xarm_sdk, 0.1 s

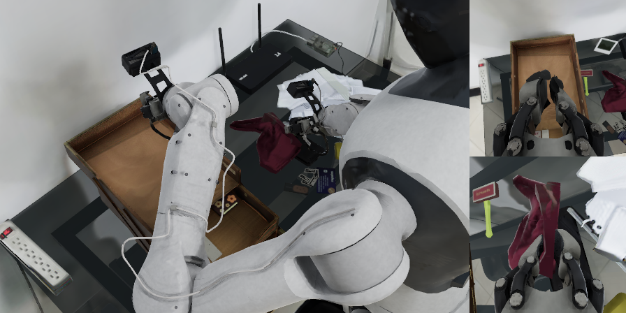R 431 -230 57, 74 5 -67, -23 -92 -31, 16. L 538 141 362, 79 -13 -60, -17 -99 -1, 0. Camera -110 595 1137, 42 -47 -78, -74 -67 0
right.set_servo_cartesian([430.9, -229.7, 57.2, -155.1, -42.0, -31.2])
right.set_gripper_position(111)
left.set_servo_cartesian([538.2, 140.8, 361.9, -179.1, -53.0, -10.4])
left.set_gripper_position(0)

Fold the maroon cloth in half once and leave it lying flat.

right.set_servo_cartesian([430.9, -229.7, 57.3, -155.1, -42.0, -31.2])
right.set_gripper_position(87)
left.set_servo_cartesian([538.1, 140.7, 362.0, -179.0, -53.1, -10.5])
